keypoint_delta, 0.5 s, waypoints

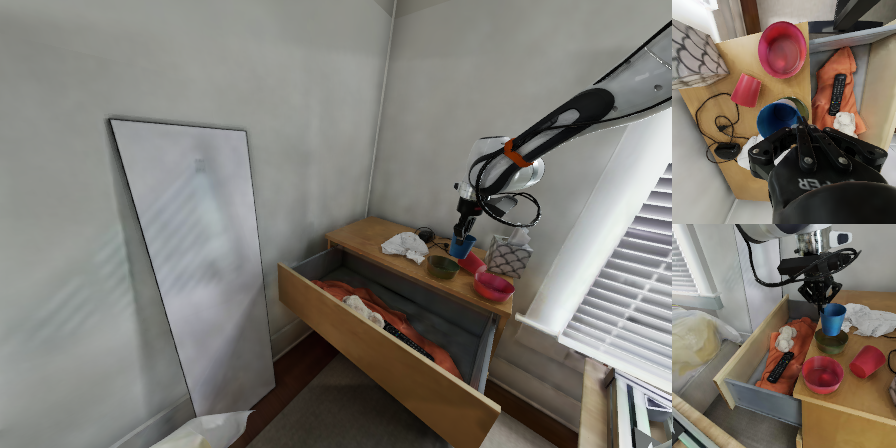R 464 294 676, 9 99 11, -75 14 -65, 3. Camera 461, 3 36 93, 100 -8 0

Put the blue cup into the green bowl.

R475521521500500490507499496
